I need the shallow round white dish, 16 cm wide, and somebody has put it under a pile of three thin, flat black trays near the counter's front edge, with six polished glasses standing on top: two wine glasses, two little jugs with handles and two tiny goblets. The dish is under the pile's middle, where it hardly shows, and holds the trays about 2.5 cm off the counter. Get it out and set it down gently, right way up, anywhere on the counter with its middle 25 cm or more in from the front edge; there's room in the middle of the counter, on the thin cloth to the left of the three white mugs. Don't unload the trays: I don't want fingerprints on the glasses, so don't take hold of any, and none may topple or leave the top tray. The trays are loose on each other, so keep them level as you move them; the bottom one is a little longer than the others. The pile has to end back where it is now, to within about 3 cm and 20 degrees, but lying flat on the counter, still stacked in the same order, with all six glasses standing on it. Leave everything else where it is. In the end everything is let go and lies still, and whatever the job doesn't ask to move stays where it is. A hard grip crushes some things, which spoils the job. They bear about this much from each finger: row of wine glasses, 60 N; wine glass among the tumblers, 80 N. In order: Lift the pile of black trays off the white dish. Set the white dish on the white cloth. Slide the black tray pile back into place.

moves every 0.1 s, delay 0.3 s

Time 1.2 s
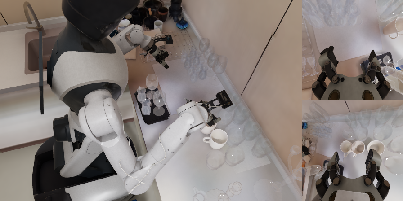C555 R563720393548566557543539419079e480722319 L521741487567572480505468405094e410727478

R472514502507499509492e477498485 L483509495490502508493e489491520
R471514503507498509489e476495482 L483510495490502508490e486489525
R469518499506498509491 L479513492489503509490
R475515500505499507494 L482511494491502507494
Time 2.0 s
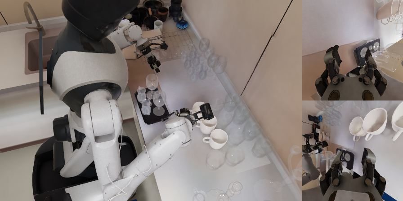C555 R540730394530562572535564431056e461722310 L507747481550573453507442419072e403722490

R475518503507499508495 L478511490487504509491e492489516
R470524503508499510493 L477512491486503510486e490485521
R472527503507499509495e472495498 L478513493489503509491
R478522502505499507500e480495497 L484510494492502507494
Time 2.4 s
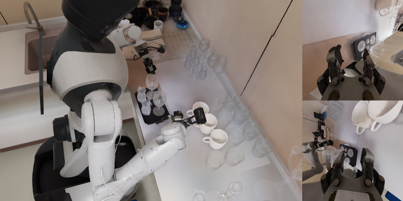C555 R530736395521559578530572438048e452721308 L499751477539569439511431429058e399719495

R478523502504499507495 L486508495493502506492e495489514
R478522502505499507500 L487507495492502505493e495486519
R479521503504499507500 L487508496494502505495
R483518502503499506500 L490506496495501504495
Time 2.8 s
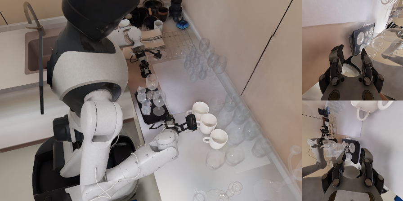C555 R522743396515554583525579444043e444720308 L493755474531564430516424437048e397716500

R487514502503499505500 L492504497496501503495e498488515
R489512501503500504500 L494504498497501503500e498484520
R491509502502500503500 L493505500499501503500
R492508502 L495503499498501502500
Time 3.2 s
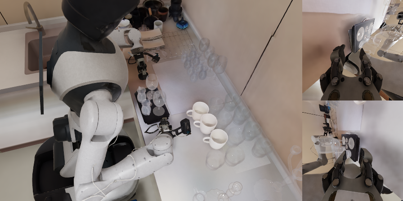C555 R515750397510551586520583448040e438720310 L489756472526559424519419444040e396712504

R495506501501500501500 L497502499e500487514
R495506501502500502500 L497502499e501483519
R495506501 L496503500499501502500
R494506501501500502500 L496502499
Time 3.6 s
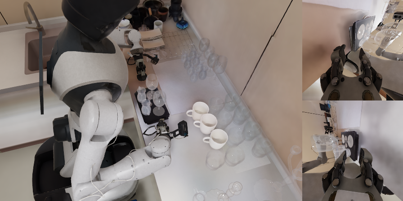C555 R512754398508549587518585451040e436719310 L487757472524557421521418447039e396708510

R495506501 L498502500e502489512
R497504501 L498501500e502488512
R498502501 L497502501
hold
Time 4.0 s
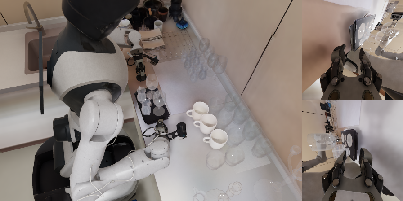C555 R510756398507547588516586452040e435719311 L486758471523556420521417448039e396704514

hold
hold
R498503502 L501502497
R498505504501499501500 L502504495
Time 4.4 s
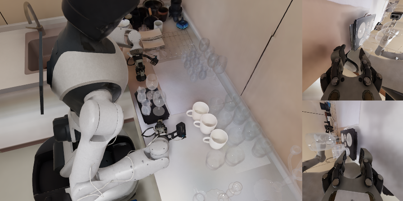C555 R510756398507547588516586452040e434719311 L486758472522556420522418448039e396702516

R496508508 L503507491
R495510511 L505509488e506500503
R494512513500500500495 L505511486e507501503
R494512514501500500495 L505511486
R495510514 L505510486
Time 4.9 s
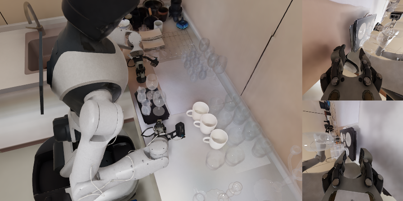C555 R509759401506547588515587453040e434720312 L487761468523556420521417448039e397703515

R495508513 L506508487
R496505511 L505506489500499500495
R497503510 L505503490500499500495
R498502508 L503502492500500500495
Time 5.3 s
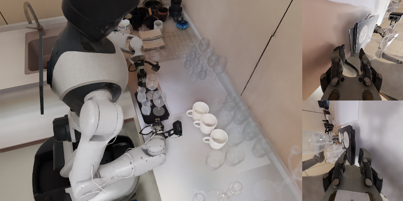C555 R507763405506547588515587453035e434721314 L488764463522556420521418448039e399705515

R499502507 L503501494
R499502505500500500489 L503501496500500500491
R500501503500500500489 L502501497500500500492
R500500502500500500469 L501500498500500500470
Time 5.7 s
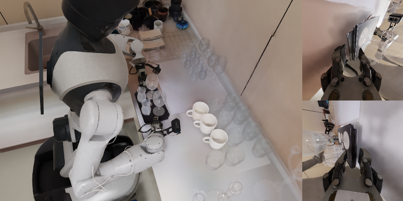C555 R505765409506546588516587453035e433722316 L490766460522556420522418448033e400707514

R500499501500500500474 L501499498500500500474
R500496502500500500479 L501496497499500500479
R500495502500499500479 L501495497499500499479
R500491502501499499479 L501491498499500499479
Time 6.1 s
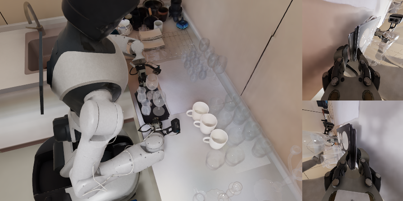C555 R505766409506547588515587453022e433722316 L490767460522557421523418447022e401707513

R500487502 L501487497
R500483502 L502484497
R500482502 L501483497
R500485502 L501486498
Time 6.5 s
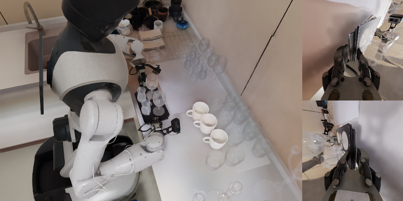C555 R505764409506547588515587452022e433722316 L490765460523557421523418447022e400707514

R500488502 L501489498
R499492502 L501493497
R499494502 L501494497
R499495502 L501495498
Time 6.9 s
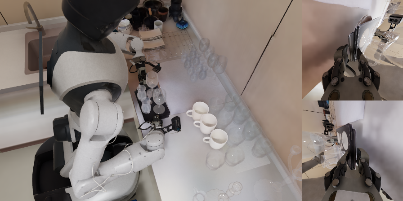C555 R505760409506548588515587452022e433722316 L490761459523557421523418447022e400705515

R500495502 L501496498
R500495502 L501496498
R499496502 L501496497
R499497502 L501496498
R500497502 L501497498
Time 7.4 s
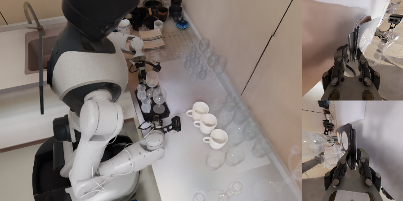C555 R505760409506547588515587452022e433722315 L490761459523557421523418448022e400705515

R500497499 L501497495
R500497496 L502497492
R501498489500501500490 L503497485
R501498483 L504497480500502499490
R501498477 L506497474
R501498473501501499490 L506497469499502499490
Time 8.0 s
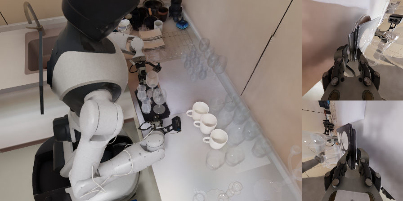C555 R506759407506547588515587452021e433721314 L490761457523557421523418448022e400706514

R502499468501502499490 L507497465499503499490
R501500465 L507497462499503500490
R501500477 L505497474
R501500477500501501490 L505497473499502499490
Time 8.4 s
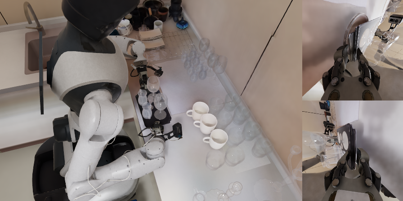C555 R507759398508547588515587452021e430718311 L492761448521557421522418447022e402709512

R501500470500502500490 L506497467
R501500473 L506496469499502499490
R501500473500502500490 L506496469499503499490
R502500468 L507496465499503499490
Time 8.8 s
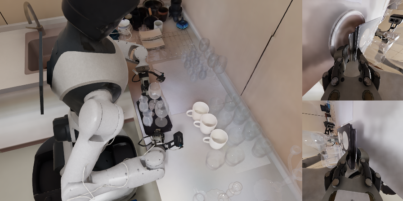C555 R507759385510547588514587452021e427714307 L494761436519557420521418446022e407714508

R501500471500502501490 L506497467
R502500471 L506496467499502499490e512513481
R502500467501502500490 L507496463499503499490
R502500470 L506496466
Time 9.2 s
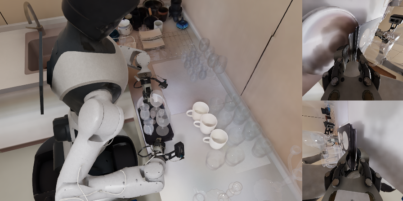C555 R508759374512547588513587452021e425710305 L496761426517558420519418445022e412718503

R502501470500502500490e502484484 L506496466499502499490
R502500467e504481481 L507496463499503499490
R501500472500501501490 L505496468
R501502472500501501490 L505498468
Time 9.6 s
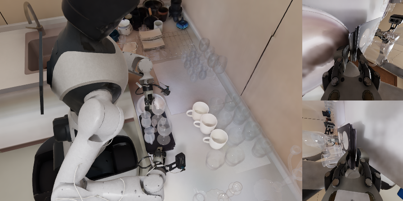C555 R509759361515546588512587452021e425707302 L499761413515558420517419445022e417723496

R502504467500502500490 L506499463499502500490
R502503475e506485486 L505498471
R502505478e508484484 L505501473499502499490
R500509476500500501490 L505504472499503499490
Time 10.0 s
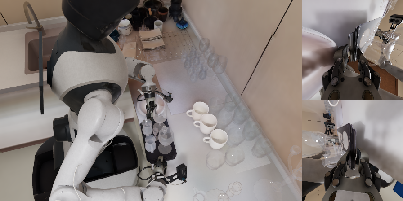C555 R510759350517546587510587452021e426702297 L501761402513558420516419444022e422726490

R500508480 L503503476
R501507485500501500490 L503502480e506504483
R502507486e509490490 L504503481e505503483
R502507487e510487488 L503503482
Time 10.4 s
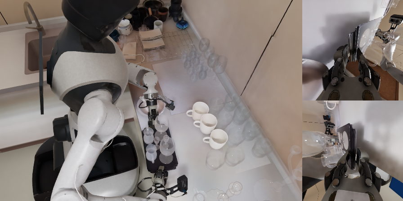C555 R510762340518546587509587452021e429698293 L503764392511558419515419444022e427728484

R500506491 L501501486
R499505493 L501501489499502499490
R500505495500500500490 L502501490
R501505495e506494494 L502500490
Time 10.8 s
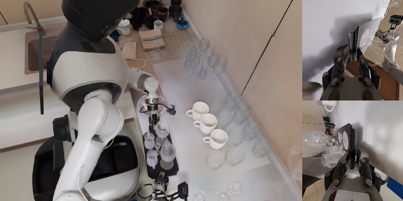C555 R511765335519546587509587452021e432696290 L504767387511558419515419444022e429728479

R501505495e507492493 L502500490
R500504496 L501499491
R500504498 L500500493
R500504499 L501500494
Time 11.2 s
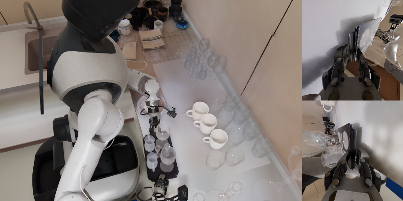C555 R511767332520546587509587452021e433695289 L504769385511558419514419443022e430729478

R501502500 L501498495
L501497495
L500497495
L500497496
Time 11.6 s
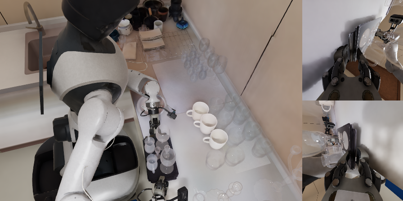C555 R511768332520546587509587452021e434695289 L504770384510558419514419444022e431729477

L500497496
L500497496
L500497496
L500497496
L500496495499501500514
L500495494499501500506
L500495496
L499498499
L499498501
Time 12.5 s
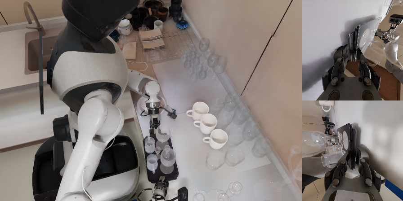C555 R511768332520546587509587452021e435695289 L504769384510558419513418444026e431729477

L498498503
L498498505
L498498507
L499498507
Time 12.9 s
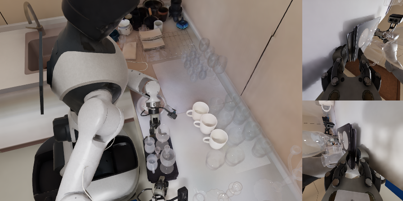C555 R511768332519545587509588452021e435695289 L504769384510558419513418444029e431729477

L499497506
L499490505500498499500
L499486506501497498500
L499486507501495498500
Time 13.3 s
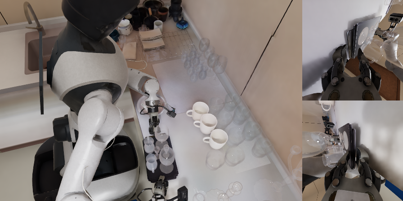C555 R511768332519545587509587452020e435695289 L503768387510557418513418444029e429728479

L500486508501494498500
L498489519502491496500
L497492531503489495500
L494497537503488496500
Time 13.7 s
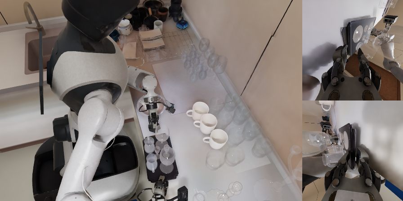C555 R511768332519545587509587452019e435695289 L503762389516557419514418445028e424728482

L495497538502489496500
L494498538502489496500
L496500524502493498500e474493502
L494500523502493498500e474492500
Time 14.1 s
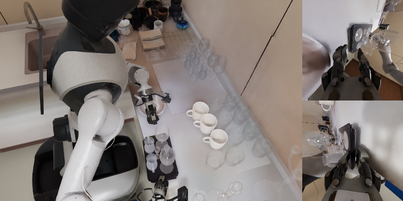C555 R511768332519546587509587452019e435695289 L502759402532557425517418445028e413726486

L495498530501491496500
L493500539502489496500
L495501525502493498500
L493501524502493498500
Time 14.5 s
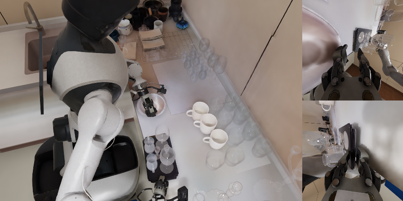C555 R511768332519546587509587452019e435695289 L501757413544556430519418446028e401722489

L492500531502491496500
L489502535502490497500
L488504535502490497500
L486505536502489497500
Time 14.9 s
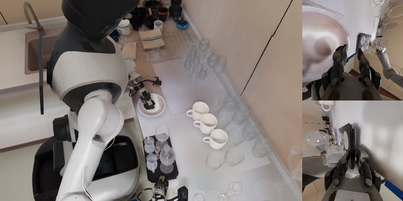C555 R511768332519546587509587452019e435695289 L499757423553555436521418446028e391717491

L487506529502491499500e474480494
L486506527502492498500e476481492
L488505530502492497500
L487509529502492499500
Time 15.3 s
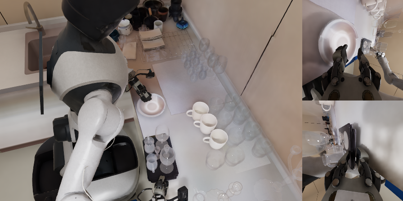C555 R511768332519546587509587452019e435695289 L494758437565554447525418448028e378707492

L489508524502493499495
L490507520502494499495
L492506516501496499500
L494506513501497499500
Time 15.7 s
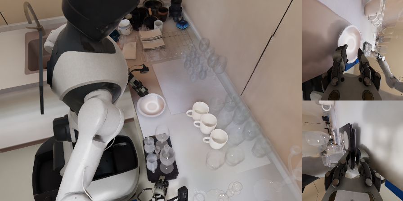C555 R511768332519546587509587452019e435695289 L491758448573551455526418449027e371701490

L495505511501497500500
L496504508
L497503507501498500500
L497504508501498499500
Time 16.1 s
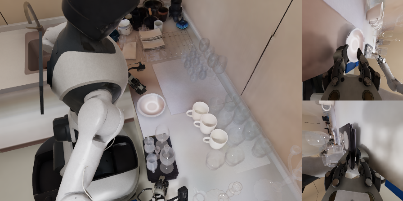C555 R511768332519546587509587452019e435695289 L488760453576550459527418450024e368697489

L496504508501498499500
L496504508501497500500
L497503506
L498503503
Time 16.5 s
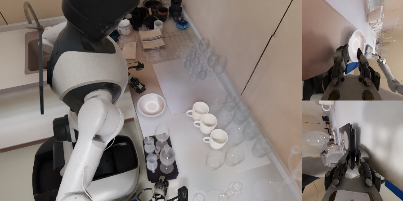C555 R511768332519546587509587452019e435695289 L488760455578549460527418450024e367696488

L499502502
L499502501
L500502501
L500502501
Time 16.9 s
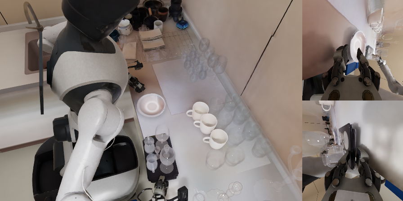C555 R511768332519546587509587452019e435695289 L487761456578549462528418450024e366695488

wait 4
L501502498
L503504495
L505507490
L507510486
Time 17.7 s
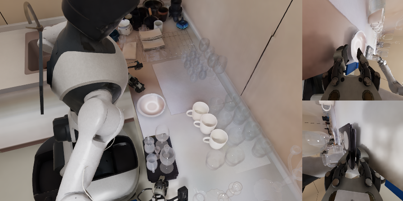C555 R511768332519546587509587452019e435695289 L487761456578550463528418450024e367696487

L507511484500500500495
L508511484500500500495
L506508488
L504505491
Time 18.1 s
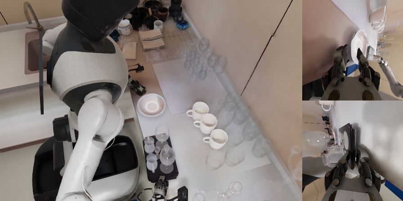C555 R511768332519546587509587452019e435695289 L489764452578550463528418450023e368699486

L503504493499500500491
L503504494499500500491
L503503496500500500484
L502501497500500500488
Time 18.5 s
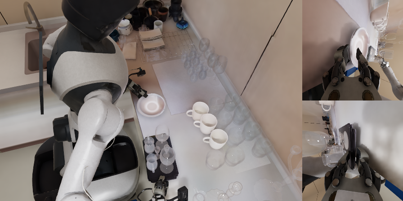C555 R511768332519546587509587452019e435695289 L491768448578550463528418450017e370703483

L501499498500500500495
L500498499500501500495
L500493499500501500495
L500488499
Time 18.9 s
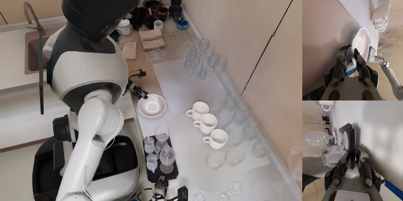C555 R511768332519546587509587452019e435695289 L492769447578550463528418450006e371704483

L500481499
L500477499
L501478499
L502481498
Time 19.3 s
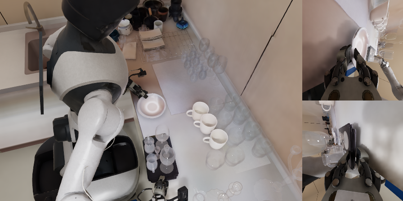C555 R511768332519546587509587452019e435695289 L491766447578551463529419449005e370703483

L502489499e497498496
L502493498e498500495
L502495499
L502495498
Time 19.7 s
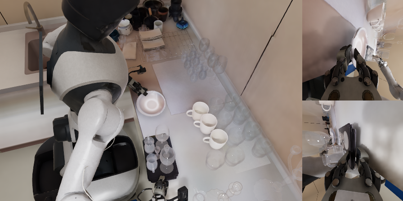C555 R511768332519546587509587452019e435695289 L491761447578551463529419449005e369701484

L502495498
L502495498
L501496498
L501497499
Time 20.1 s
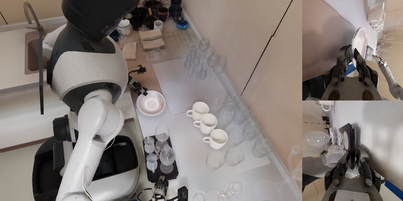C555 R511768332519546587509587452019e435695289 L491760447578551463529419449005e368701483

hold
hold
hold
hold
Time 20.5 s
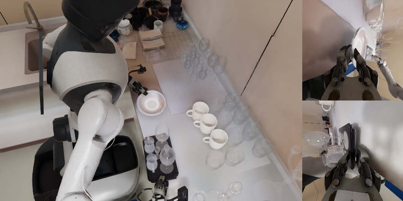C555 R511768332519546587509587452019e435695289 L492759447578550462528418450005e369701483

L506499502
L511498505500499500496
L522497511500497500496
L529497514500496500496
L535495516501496499496
L536496516501497499496
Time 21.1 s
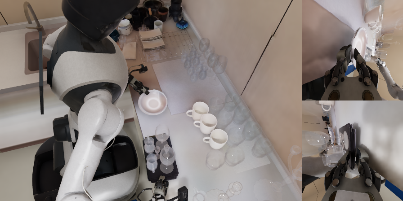C555 R511768332519546587509587452019e435695289 L496758448578550463529418451005e372705483

L526497512
L526498512500498500496
L529501513500497501496e524519495
L535501516500496499496e529521494
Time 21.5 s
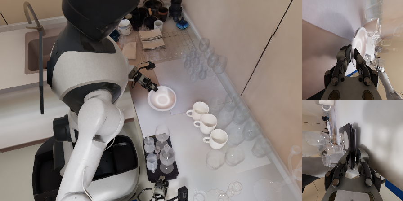C555 R511768332519546587509587452019e435695289 L508756454580549467530418451005e380713482

L536503516500496499496
L525504512
L523504511500498500496
L524507511500497501496
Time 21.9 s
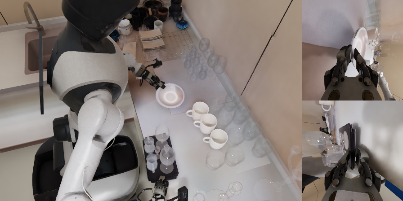C555 R511768332519546587509587452019e435695289 L519757458581550469532418453005e388718481

L522506510
L517506507
L513509506500499500496
L509506503
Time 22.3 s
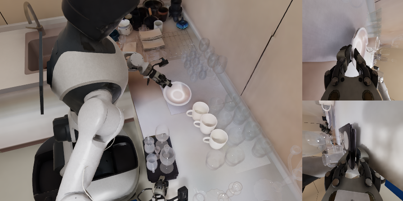C555 R511768332519546587509587452019e435695289 L529759463582550472534418454005e397723481

L505507502
L504509502
L502509502
L502507501
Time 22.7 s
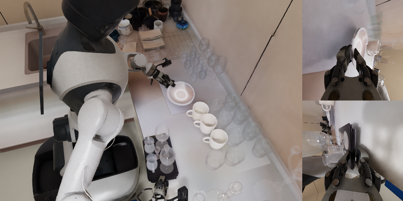C555 R511768332519546587509587452019e435695289 L533762464582550473534418454005e401725481

L502506501
L502508502
L502507502
L501508502
